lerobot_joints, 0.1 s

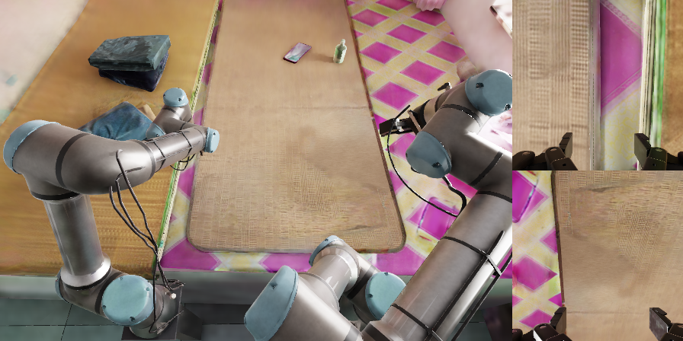R joints 46 -126 111 -94 -70 -42, 374 -380 430, 46 4 -88, -4 100 2, 88. L joints 71 -65 105 -130 -90 -18, 590 263 54, 1 0 -100, 3 100 0, 69. Camera -141 -6 1053, 54 1 -84, -1 -100 -1
{"right_j1.pos": 45.9, "right_j2.pos": -126.2, "right_j3.pos": 110.9, "right_j4.pos": -93.9, "right_j5.pos": -69.8, "right_j6.pos": -42.3, "right_grip.pos": 100, "left_j1.pos": 70.7, "left_j2.pos": -65.1, "left_j3.pos": 105.2, "left_j4.pos": -130.4, "left_j5.pos": -90.1, "left_j6.pos": -17.7, "left_grip.pos": 79}

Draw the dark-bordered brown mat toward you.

{"right_j1.pos": 45.9, "right_j2.pos": -126.2, "right_j3.pos": 110.9, "right_j4.pos": -93.9, "right_j5.pos": -69.8, "right_j6.pos": -42.3, "right_grip.pos": 100, "left_j1.pos": 70.4, "left_j2.pos": -64.7, "left_j3.pos": 105.0, "left_j4.pos": -130.1, "left_j5.pos": -90.2, "left_j6.pos": -17.9, "left_grip.pos": 52}
